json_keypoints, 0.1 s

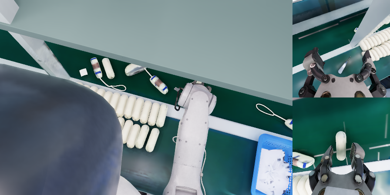R 516 -216 32, 50 -9 -86, -16 -99 1, 54. L 362 448 232, 77 -31 -57, -37 -93 1, 121. Camera 149 -101 961, 28 8 -96, 27 -96 0
{"right": {"points": [456.0, -205.1, 135.9, 521.9, -179.1, 32.2, 509.9, -252.2, 32.7]}, "left": {"points": [269.9, 485.3, 299.5, 335.9, 383.0, 232.2, 387.6, 513.8, 231.2]}}

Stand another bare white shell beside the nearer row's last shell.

{"right": {"points": [455.7, -203.3, 133.8, 521.4, -177.2, 30.0, 509.4, -250.0, 30.3]}}
